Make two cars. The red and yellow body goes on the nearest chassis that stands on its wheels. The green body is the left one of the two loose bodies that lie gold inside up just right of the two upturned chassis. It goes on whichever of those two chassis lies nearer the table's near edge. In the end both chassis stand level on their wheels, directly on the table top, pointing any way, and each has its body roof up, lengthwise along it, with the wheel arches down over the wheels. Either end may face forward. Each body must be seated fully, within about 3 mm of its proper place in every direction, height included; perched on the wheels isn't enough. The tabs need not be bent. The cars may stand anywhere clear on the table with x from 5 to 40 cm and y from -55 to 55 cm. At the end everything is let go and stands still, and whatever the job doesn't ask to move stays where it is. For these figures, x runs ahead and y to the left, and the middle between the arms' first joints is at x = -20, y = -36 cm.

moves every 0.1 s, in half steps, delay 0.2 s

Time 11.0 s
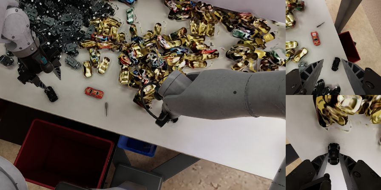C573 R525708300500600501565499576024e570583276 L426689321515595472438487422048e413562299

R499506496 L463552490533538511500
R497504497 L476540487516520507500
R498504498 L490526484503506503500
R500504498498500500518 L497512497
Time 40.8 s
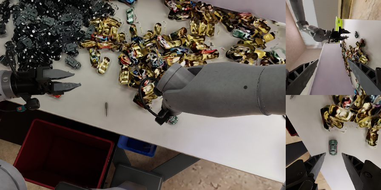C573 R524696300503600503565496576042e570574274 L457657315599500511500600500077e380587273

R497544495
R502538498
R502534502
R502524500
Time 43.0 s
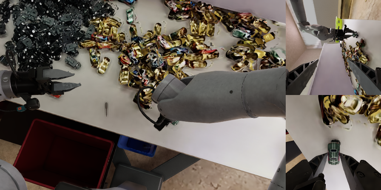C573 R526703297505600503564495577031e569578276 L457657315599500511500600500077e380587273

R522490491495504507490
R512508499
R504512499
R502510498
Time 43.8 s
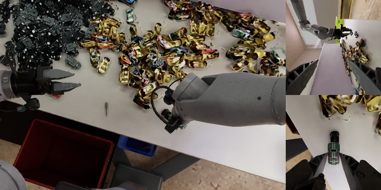C573 R531700293498600498566503575031e576576271 L457657315599500511500600500077e380587273

R494502508
R485506516
R470514523500496498490
R462520529500494498490
R471526517
R487530505
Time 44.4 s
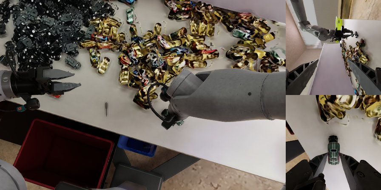C573 R528702298499600499565501576031e573578273 L457657315599500511500600500077e380587273

R496526499
R500518498
R500510498
R500506498
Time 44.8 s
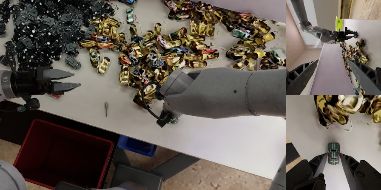C573 R525707299499600499564501577031e570582276 L457657315599500511500600500077e380587273

R500504498
hold
hold
hold
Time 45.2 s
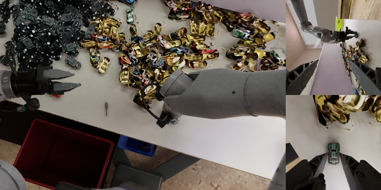C573 R525709299499600499564502577031e569583276 L457657315599500511500600500077e380587273

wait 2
R500500500500500500514
R500500500500500500513
R500500500500500500509
hold
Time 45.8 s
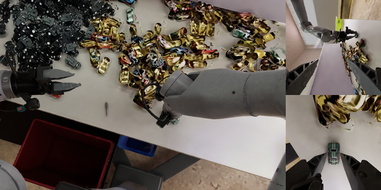C573 R525709299499600499564502577038e569583276 L457657315599500511500600500077e380587273

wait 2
R500498500
R500496500
R500472500
R500450500
R499434504
R499430506
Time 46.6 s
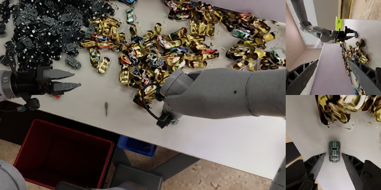C573 R525706298499600498564502577043e570581276 L457657315599500511500600500077e380587273

R499448506
R499468506
R500486500
R498494502e492486500
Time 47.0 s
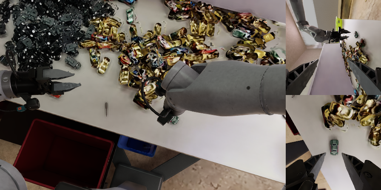C573 R525695299499600499564502577043e572573273 L457657315599500511500600500077e380587273

Re492490502
hold
hold
hold
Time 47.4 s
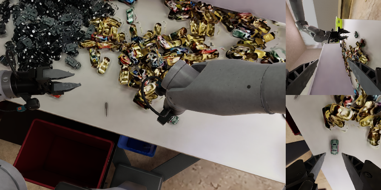C573 R525694299499600498564502577043e571571273 L457657315599500511500600500077e380587273

hold
hold
hold
hold
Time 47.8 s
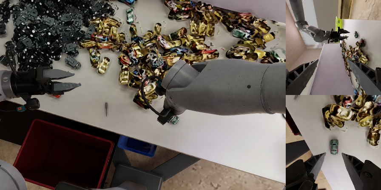C573 R525694299499600499564502577043e571571273 L457657315599500511500600500077e380587273

hold
hold
hold
hold
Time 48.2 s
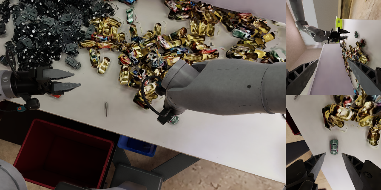C573 R525694299499600499564502577043e571571273 L457657315599500511500600500077e380587273

hold
hold
hold
hold
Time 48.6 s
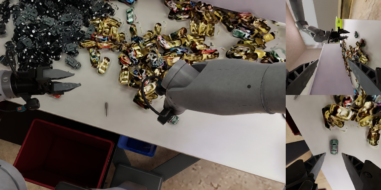C573 R525694299499600499564502577043e571571273 L457657315599500511500600500078e380587273

done
